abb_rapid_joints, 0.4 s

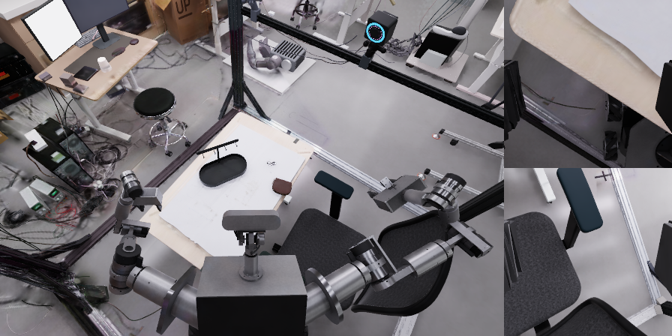R joints 139 10 -23 -111 102 130 14, 310 -503 463, 57 1 -82, 48 -81 32, 72. L joints 1 53 -85 -114 -61 148 -59, 351 453 213, 2 2 -100, 1 -100 -2, 72. Camera -152 10 1348, 53 -2 -84, -2 -100 1
T_ROB_R: MoveAbsJ [139.2,9.9,-23.3,-111.5,102.0,130.3,14.3], vmax, fine, tool0;
T_ROB_R: g_MoveTo 71.8;
T_ROB_L: MoveAbsJ [0.8,53.1,-84.8,-113.7,-60.7,148.4,-58.6], vmax, fine, tool0;
T_ROB_L: g_MoveTo 71.6;

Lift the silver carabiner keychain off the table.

T_ROB_R: MoveAbsJ [129.1,3.9,-33.7,-118.2,92.1,107.7,17.0], vmax, fine, tool0;
